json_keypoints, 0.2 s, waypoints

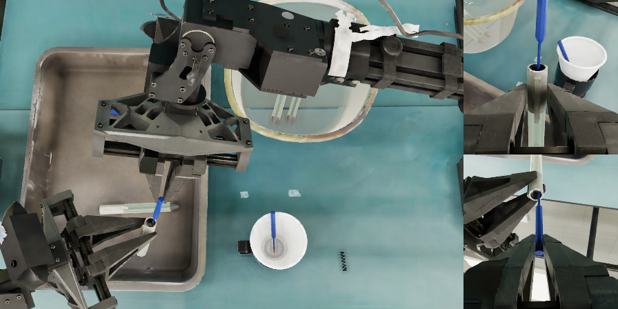R -52 73 267, -45 23 -86, -4 -97 -25, 5. L -85 105 178, 41 -85 -34, -88 -46 11, 14. Camera -157 -4 812, 26 0 -97, 1 -100 0
{"right": {"points": [2.2, 45.2, 370.8, -51.3, 85.7, 270.5, -52.2, 61.1, 264.3]}, "left": {"points": [-134.0, 206.9, 218.4, -100.1, 97.2, 179.5, -70.4, 112.9, 175.9]}}

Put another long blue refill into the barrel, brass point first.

{"right": {"points": [-0.3, 45.0, 367.9, -53.8, 83.2, 267.0, -54.3, 63.9, 261.9]}, "left": {"points": [-134.0, 206.9, 218.5, -94.2, 100.4, 178.8, -76.6, 109.6, 176.7]}}
